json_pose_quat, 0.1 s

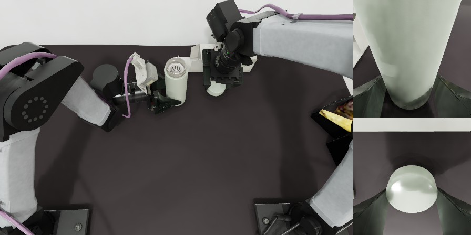R 377 -141 37, 31 4 -95, 1 -100 -4, 60. L 354 -14 36, 18 -98 -2, -98 -18 2, 60. Camera 54 0 549, 39 -3 -92, -3 -100 2
{"right": {"position": [0.377, -0.141, 0.037], "rotation": [0.019, -0.988, 0.000, -0.155], "gripper": 0.060}, "left": {"position": [0.354, -0.014, 0.036], "rotation": [0.453, 0.552, -0.454, 0.533], "gripper": 0.060}}

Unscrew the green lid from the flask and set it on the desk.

{"right": {"position": [0.369, -0.147, 0.019], "rotation": [-0.008, -0.989, 0.024, -0.148], "gripper": 0.019}, "left": {"gripper": 0.019}}
